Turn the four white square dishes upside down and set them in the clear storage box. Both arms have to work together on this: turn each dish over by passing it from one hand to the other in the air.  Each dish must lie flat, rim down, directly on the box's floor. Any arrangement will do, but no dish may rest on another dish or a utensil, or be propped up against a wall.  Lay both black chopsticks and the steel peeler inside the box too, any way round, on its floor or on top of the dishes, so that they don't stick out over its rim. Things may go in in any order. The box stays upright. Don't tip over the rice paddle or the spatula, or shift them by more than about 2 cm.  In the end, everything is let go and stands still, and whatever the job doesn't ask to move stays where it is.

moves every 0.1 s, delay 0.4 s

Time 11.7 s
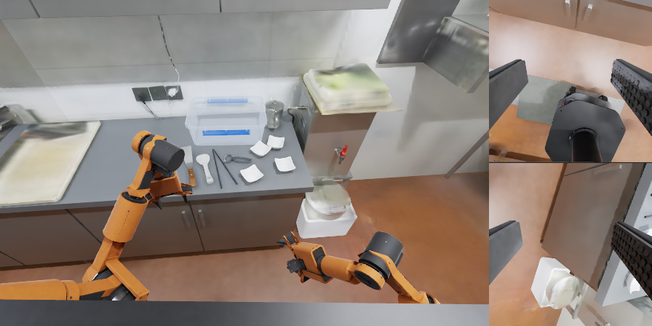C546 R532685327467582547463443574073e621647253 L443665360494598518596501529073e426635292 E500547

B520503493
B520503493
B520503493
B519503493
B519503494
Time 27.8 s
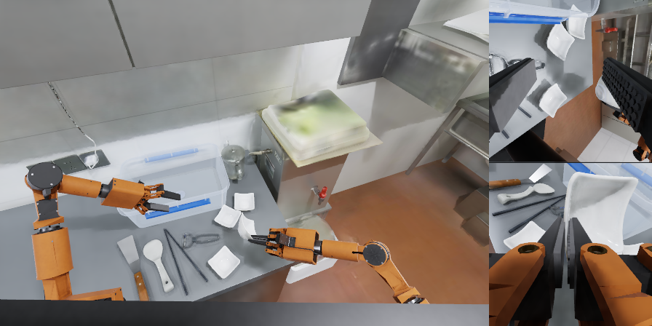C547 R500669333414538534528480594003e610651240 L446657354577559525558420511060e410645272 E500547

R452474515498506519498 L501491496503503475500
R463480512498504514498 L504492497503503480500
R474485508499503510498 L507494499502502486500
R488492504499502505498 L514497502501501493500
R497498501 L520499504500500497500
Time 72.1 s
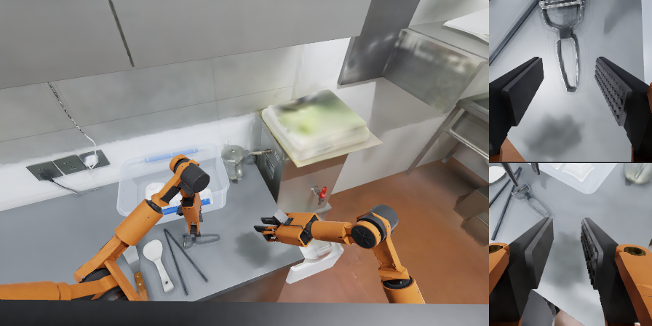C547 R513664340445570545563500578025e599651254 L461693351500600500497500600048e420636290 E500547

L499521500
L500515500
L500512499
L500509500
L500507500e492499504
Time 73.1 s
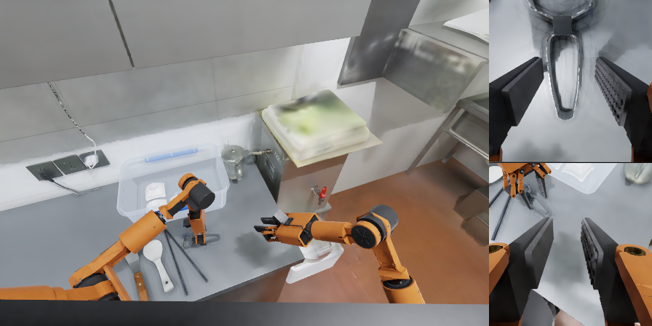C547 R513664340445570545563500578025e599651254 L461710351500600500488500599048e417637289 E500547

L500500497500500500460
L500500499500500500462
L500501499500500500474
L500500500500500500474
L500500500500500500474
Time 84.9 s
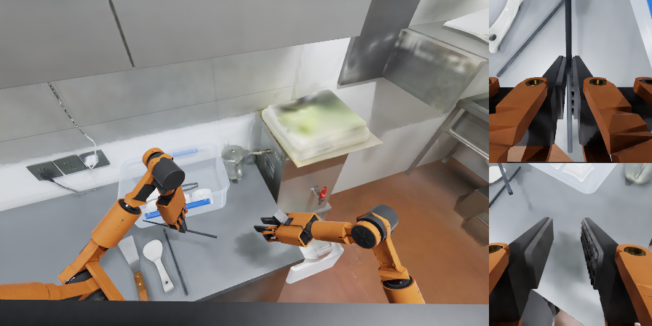C547 R513664340445570545563500578025e599651254 L449676347500600499513501599005e413634294 E500547

L485500563512492502496e487483517
L484505563514494502496
L483509563515495503496
L483509563515494503496
L485517559514495503496
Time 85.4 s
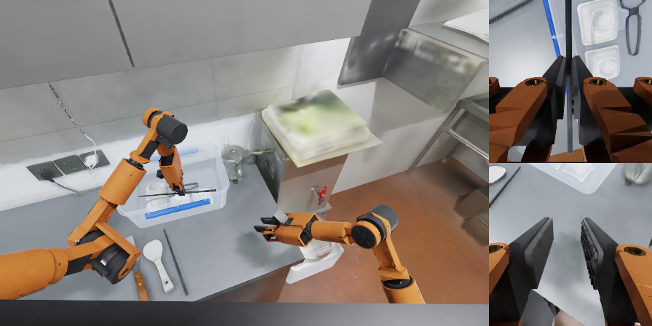C547 R513664340445570545563500578025e599651254 L444667379498599512487487598005e416622307 E500547

L485525556513496503496
L488540543511497502496
L491551532509499502496
L493552520506500502496
L495546515505500501496
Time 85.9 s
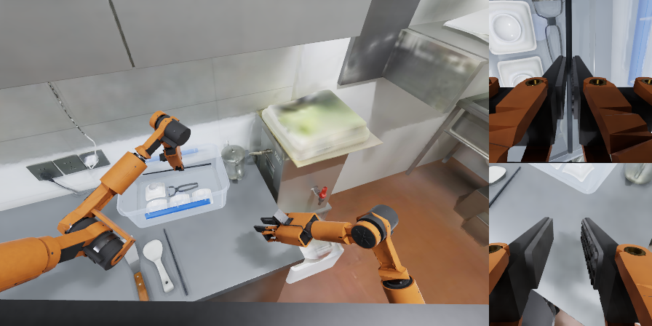C547 R513664340445570545563500578025e599651254 L436676411491592537479462590005e413617311 E500547

L496535511503500501496
L497525510
L498517509
L499511508
L500508506
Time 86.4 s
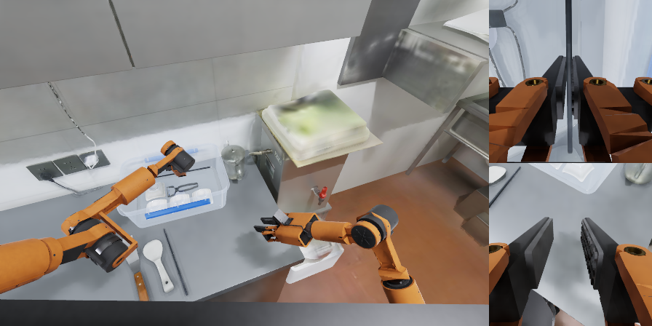C547 R513664340445570545563500578025e599651254 L431701422488588547478452585005e415616312 E500547

L500505505
L500502503e500497502
Le497502499
hold
hold
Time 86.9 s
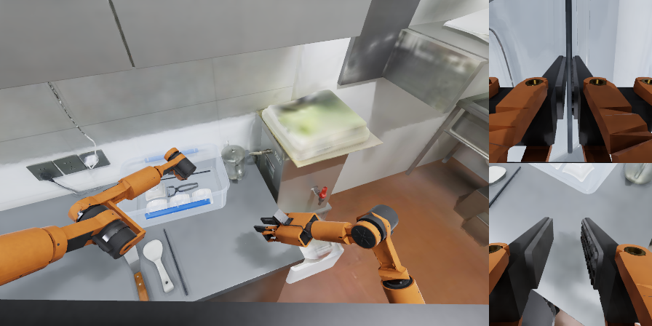C547 R513664340445570545563500578025e599651254 L431707426488587547479451585005e419611316 E500547

hold
L500500500501500500514e497505498
L500500500501500500514e497505498
L500501499500500500512
hold
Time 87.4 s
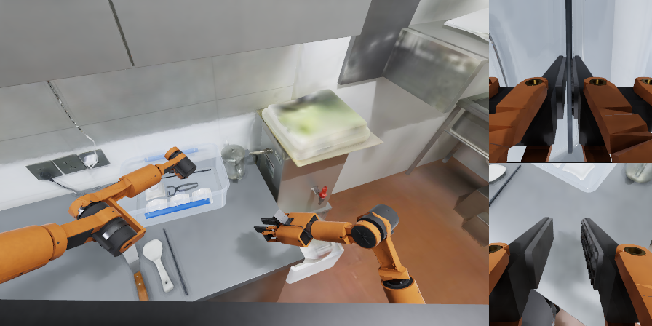C546 R515665343444571544561500579025e603651259 L432706428487587548478450584005e422610318 E500547

hold
hold
hold
L501491495
L502482490
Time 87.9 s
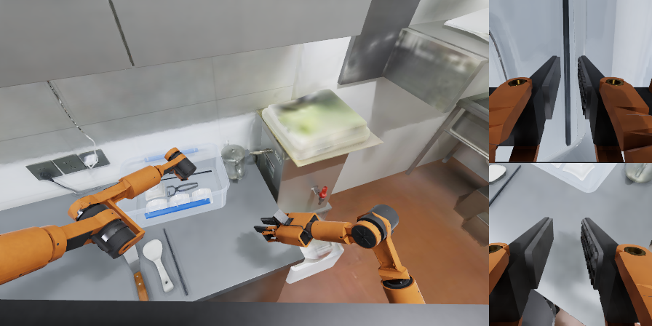C546 R515665343444571544561500579025e603651259 L432706428487587548478450584017e421611317 E500547

L503472478498503500500
L506462469497506501500
L506460460495511502500
L506461455493516503500
L506461454493518503500
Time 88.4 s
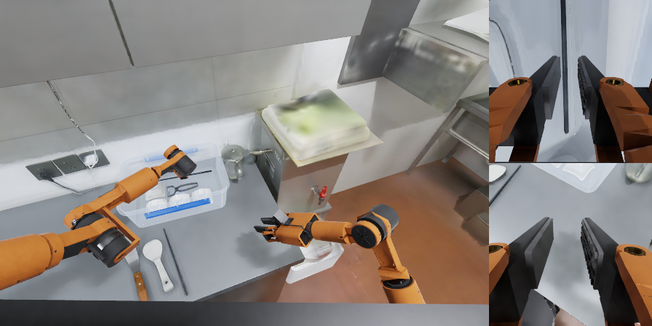C546 R515664343444571544561500579025e603651259 L433698424488587548480450584017e415617313 E500547

L507460454493518503500
L506466450492520503500e487504495
L506470447491521504500e489503495
L504484442490522504500
L503494439490524504500
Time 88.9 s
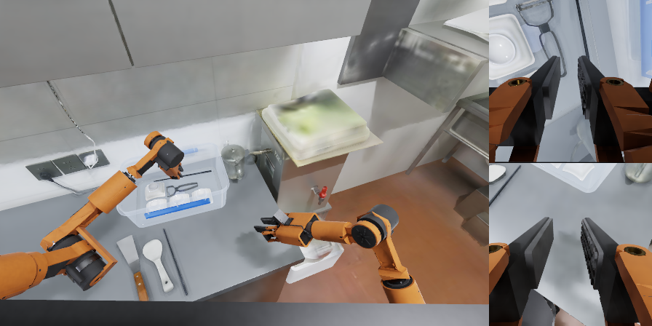C546 R515664343444571544561500579025e603651259 L437675401496591540507460591017e403625305 E500547

L501501437490524504500
L502503437490525504500
L501514440490524504500e493514483
L500523443491522504500e495517479
L499537450492518503500
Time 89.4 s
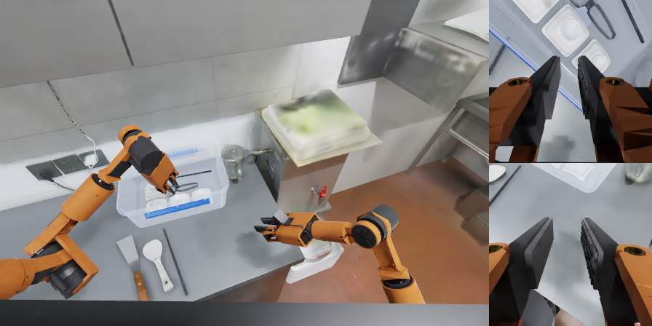C546 R515664343444571544561500579025e602651259 L440667371503597524549478584017e396628301 E500547

L498546458493515503500
L498549464494513503500
L498548468495512502500
L498537476497508502500
L498526483498505501500
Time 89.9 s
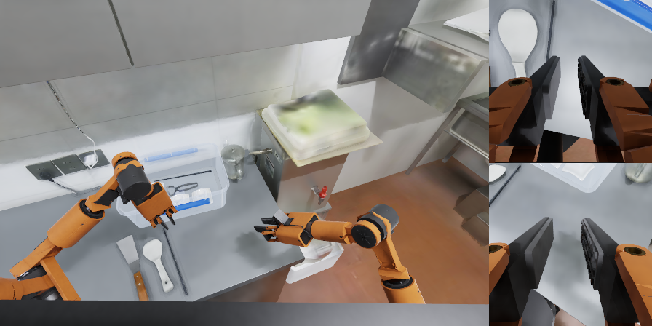C546 R515664343444571544561500579025e603651259 L441682343502600507579494561017e390634291 E500547

L499513492499503500500
L500504497e504503496
Le505503498
hold
hold
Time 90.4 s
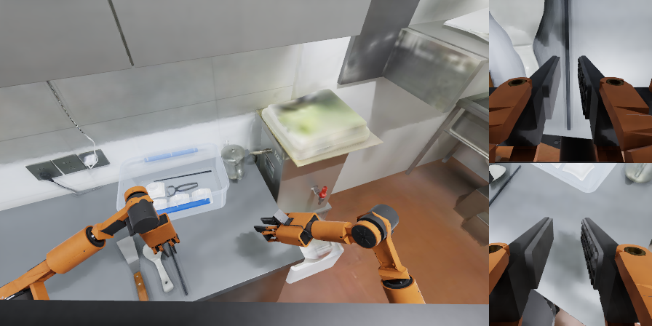C546 R515664343444571544561500579025e603651259 L440698332500600501587499550017e386638283 E500547

hold
L502509497499499501505
L503517494499498501505
L502520495
L501521497
L500517499
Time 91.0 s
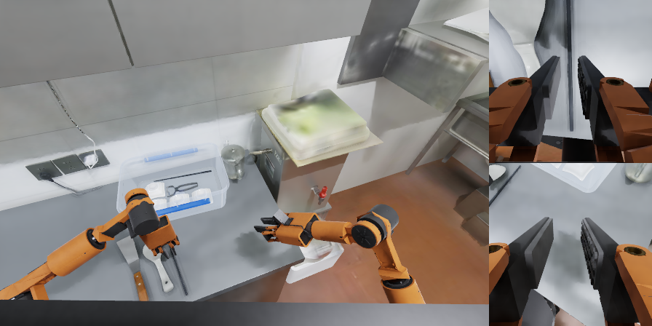C546 R515664343444571544561500579025e603651259 L440700332500600500587500550018e386639281 E500547

L500513500
L500510500
L500508499
L500504499e505504496
Le505503497
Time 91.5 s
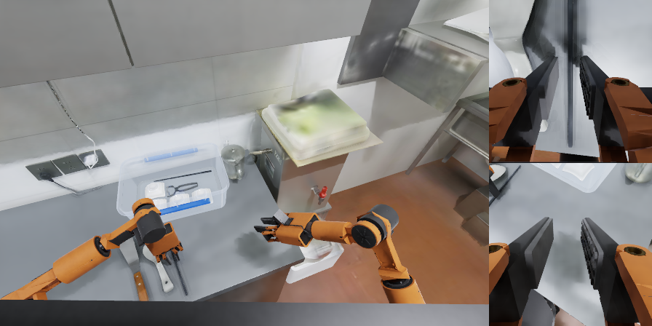C546 R515664343444571544561500579025e603651259 L441709331500600500586500551020e387641278 E500547

hold
hold
hold
L500500500499500500479
L500500500500500500479
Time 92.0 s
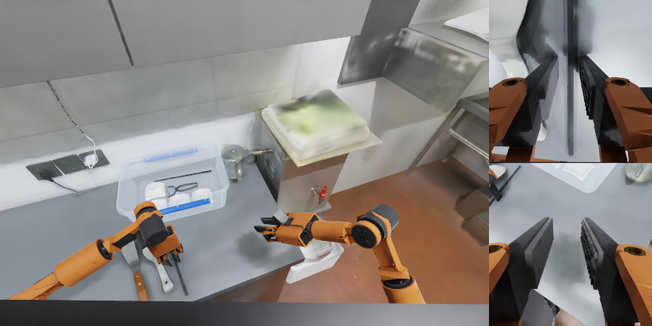C546 R515664343444571544561500579025e603651259 L441711330499600500586501551020e388642277 E500547

L499500500500500500489
hold
hold
hold
hold
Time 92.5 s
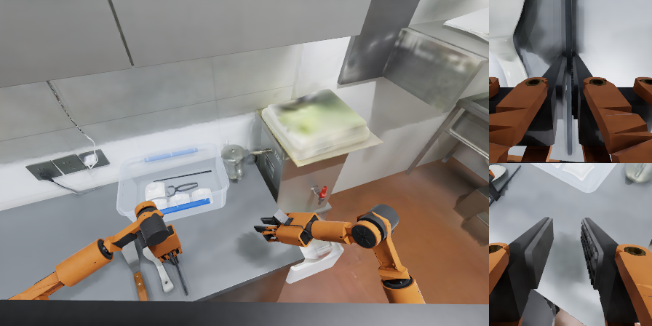C546 R515664343444571544561500579025e603651259 L441711330500600500586500551004e388642277 E500547

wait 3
L502490498
L503480496
L504470498500496500496
L505464499500492500496
L507467505501485500496
L507473509501479500496
L508473511500475499496
L508470514500473499496
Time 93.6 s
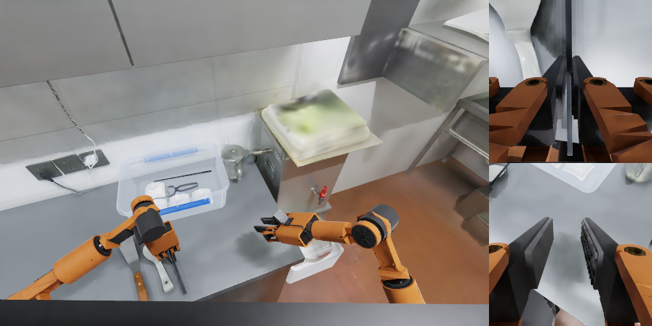C546 R515664343444571544561500579025e602651259 L442699329499600500583501556005e392642279 E500547

L508468517500473500496e540498511
L508468519500473500496e542495513
L506468532501474499496
L502467546501475499496
L499471555501479500496
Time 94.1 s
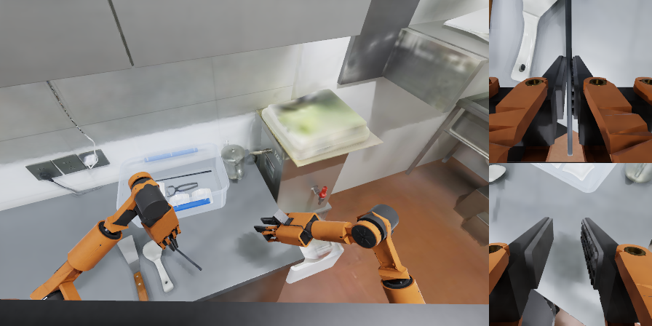C546 R515664343444571544561500579025e602651259 L445684335499600499548501588005e405640286 E500547

L498476558502483500496
L495484561505485500496
L493491563508487500496
L491500563510490500496
L490505563512493501496e489484516
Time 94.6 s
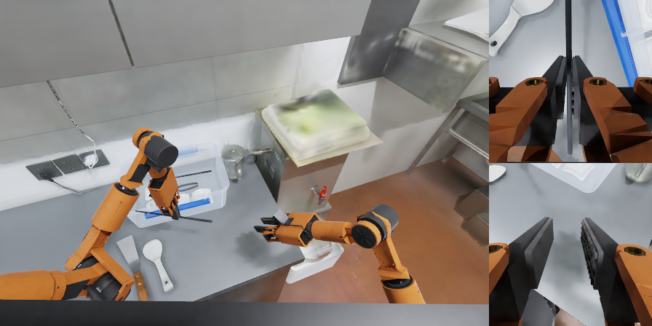C546 R515664343444571544561500579025e602651259 L446669358500600500507500600005e418630300 E500547

L489509562513493502496e489486514
L488509563513493501496
L488519558512495501496
L489529553511495501496
L491543539508497501496
